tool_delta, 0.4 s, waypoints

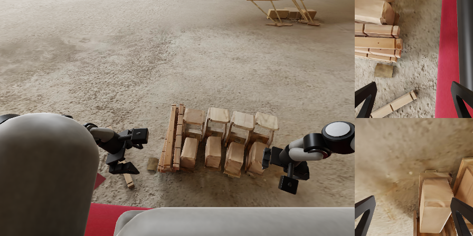R 358 581 303, 3 100 7, -92 0 39, 89. L -129 502 304, 53 85 2, 1 2 -100, 89. Base. Camera 740, 0 71 70, 100 0 0

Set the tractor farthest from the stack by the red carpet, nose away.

R500500500500500500500 L500500500501499501500 B520500500
